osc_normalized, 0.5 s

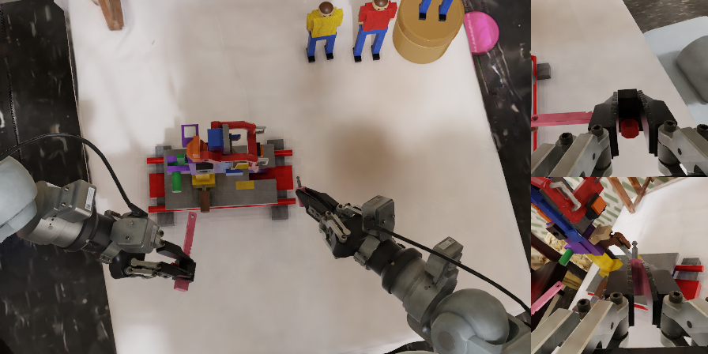R 359 -91 153, 80 51 -31, 29 -79 -53, 12. L 298 98 159, -37 -63 -69, -92 35 17, 16. Camera 107 33 1359, 23 -6 -97, -25 -97 0

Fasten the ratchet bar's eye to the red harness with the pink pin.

[0.000, 0.000, 0.000, 0.000, 0.000, 0.000, 1.00, 0.060, -0.093, 0.068, 0.064, -0.341, -0.449, 1.00]
